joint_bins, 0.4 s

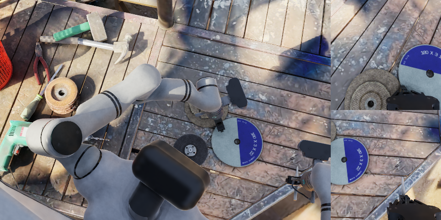R joints 33 83 -114 -75 -119 -75 178, 370 -299 63, 14 6 -99, 42 -91 0, 9. L joints -78 -113 153 32 94 49 -188, 416 16 14, 18 -14 -97, -62 -78 0, 0. Camera -74 -106 1360, 29 21 -93, 58 -81 0

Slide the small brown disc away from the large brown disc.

128 128 128 128 128 128 128 0 125 126 135 127 137 128 63 0
